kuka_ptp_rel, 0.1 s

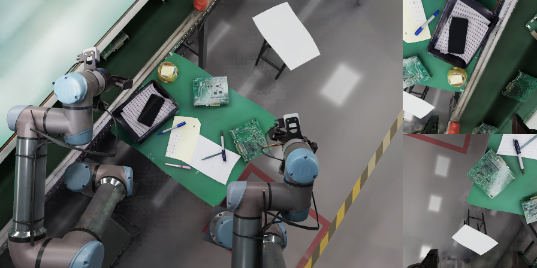R joints -72 -54 -111 -77 82 17, 379 -376 423, 49 -1 -87, 2 100 0, 88. L joints -75 -54 -111 -76 84 13, 372 247 432, 51 2 -86, -3 100 1, 88. Camera 65 -165 1467, 20 7 -98, 34 -94 1

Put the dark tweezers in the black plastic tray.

L: PTP_REL {A1 -2.56, A2 -2.29, A3 -0.03, A4 0.82, A5 0.16, A6 -0.43}
